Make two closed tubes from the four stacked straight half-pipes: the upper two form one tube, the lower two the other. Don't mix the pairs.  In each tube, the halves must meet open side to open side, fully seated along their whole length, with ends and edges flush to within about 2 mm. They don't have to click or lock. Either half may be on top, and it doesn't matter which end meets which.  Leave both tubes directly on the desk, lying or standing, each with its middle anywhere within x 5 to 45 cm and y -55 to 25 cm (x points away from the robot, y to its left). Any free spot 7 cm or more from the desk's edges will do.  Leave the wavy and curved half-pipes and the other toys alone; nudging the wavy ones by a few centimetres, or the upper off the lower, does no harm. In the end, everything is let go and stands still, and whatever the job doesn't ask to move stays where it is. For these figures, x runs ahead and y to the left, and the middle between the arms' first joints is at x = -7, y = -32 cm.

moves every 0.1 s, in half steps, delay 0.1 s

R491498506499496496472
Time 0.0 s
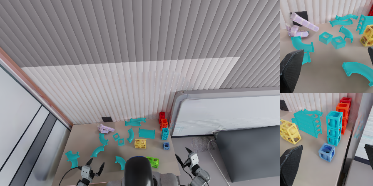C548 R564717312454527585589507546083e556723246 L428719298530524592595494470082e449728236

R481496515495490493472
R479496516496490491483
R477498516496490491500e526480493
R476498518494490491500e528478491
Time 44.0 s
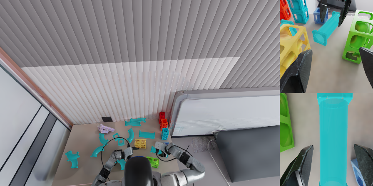C548 R533755320458590513531501595054e577698282 L496740313594531518519500402059e433723263

hold
R498488500
R498476502
R498466502
R498466502
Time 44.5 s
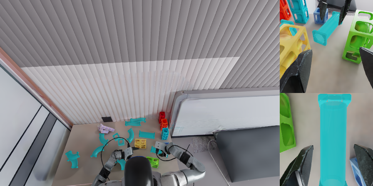C548 R533753320458590513531501595054e577697282 L496740313594531518519500402059e433723263

R495470507
R491474515
R490476519
R490478519
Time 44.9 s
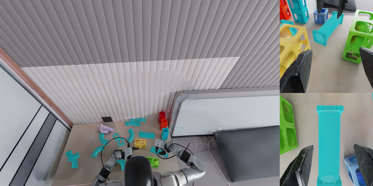C548 R532747322458590513531500595054e577694284 L496740313594531518519500402059e433723263

R492480519496500497500
R491482517
R493482515
R493486517
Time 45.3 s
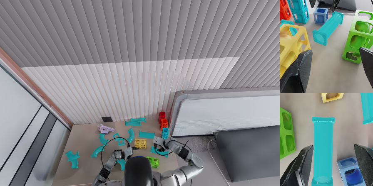C548 R530742326458590513530500596054e575694288 L496740313594531518519500402059e433723263

R490488520
R489488524
R491488525498500498500
R491488527
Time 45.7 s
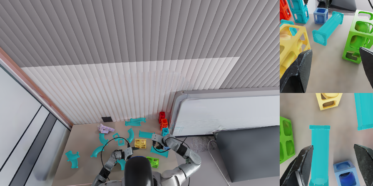C548 R527739329458590511529502596054e573693292 L496740313594531518519500402059e433723263

R491490527
R490490529
R493490525499500496500
R493490527
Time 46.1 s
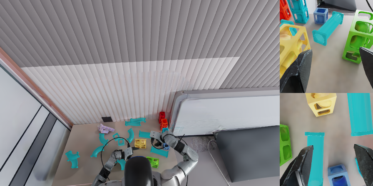C548 R524736334458590511528502596054e570692297 L496740313594531518519500402059e433723263

R490492529
R488492530
R488492532500500498500
R488490532
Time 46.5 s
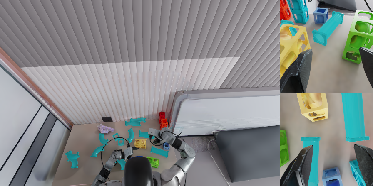C548 R522734338459591509527502596054e567691301 L496740313594531518519500402059e433723263

R490490533501500496500
R488490532
R490492529503500496500
R488498528503498496500
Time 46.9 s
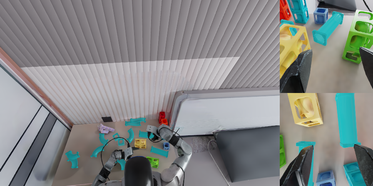C548 R519733342460591509526503596054e563690305 L496740313594531518519500402059e433723263

R486500532
R481502535503496496500
R485502536
R485502534501498496500
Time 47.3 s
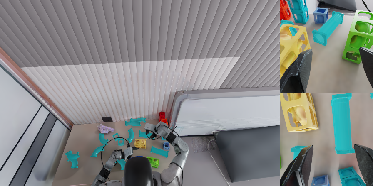C548 R516733347460591508524502597054e558689308 L496740313594531518519500402059e433723263

R483502533501498496500
R483500535
R491500527503498496500
R492508521503496496500
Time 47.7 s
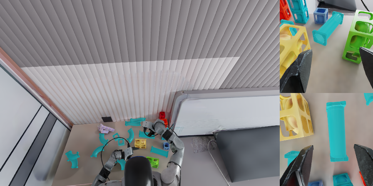C548 R513734351461592506523503597054e553689311 L496740313594531518519500402059e433723263

R493518517503496496500
R489522516503496496500
R493522517505496495500
R491522515503496494500
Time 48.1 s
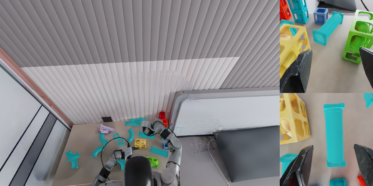C548 R511737353461592505521504598054e550690312 L496740314594531518519500402059e433723263

R493520513503496494500
R497518514
R495514513
R494514511
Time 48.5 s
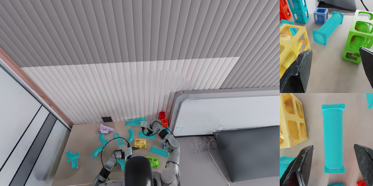C548 R510741354462592504519503598054e547692313 L496740314594531518519500402059e433723263

R496512509503498496500
R498512508
R501512506
R501512504503498496500
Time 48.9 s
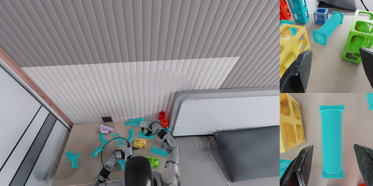C548 R509743355462592504518503598054e545693313 L496740314594531518519500402059e433723263

R499512504503496496500
R500510502503496496500
R500510502
R502510502
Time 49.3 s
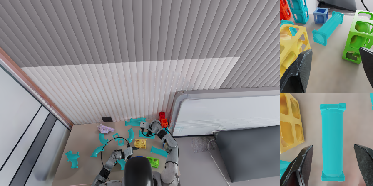C548 R509745355462592503517503598054e545694313 L496740314594531518519500402059e433723263

R499510504503498494500
R497510504503496494500
R499510504
R499510504
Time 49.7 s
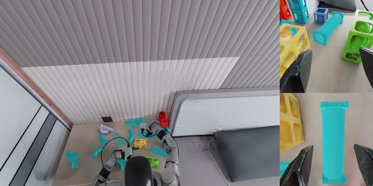C548 R509747355463593503516503599054e544695313 L496740314594531518519500402059e433723263

R500510502
R500506502
R499502504
R499500504
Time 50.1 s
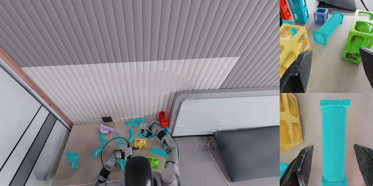C548 R509748354463593503516503599054e544696313 L496740314594531518519500402059e433723263

hold
hold
R499498504
R499498504
R499498504
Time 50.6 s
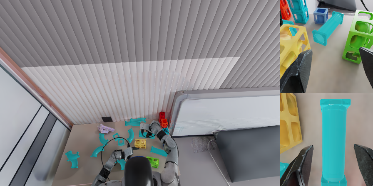C548 R509749355464593504516502599054e544696313 L496740314594531518519500402059e433723263

hold
hold
hold
hold
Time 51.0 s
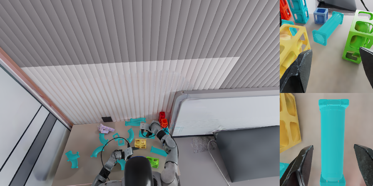C548 R509749355464593504516502599054e543696313 L496740314594531518519500402059e433723263

hold
R498512500
R496524499
R496532499
R500526498
R502526498
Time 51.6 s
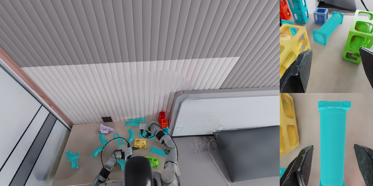C548 R508752355464593505515501599054e542697313 L496740314594531518519500402059e433723263

R500532498
R499530496
R503524496
R507518497
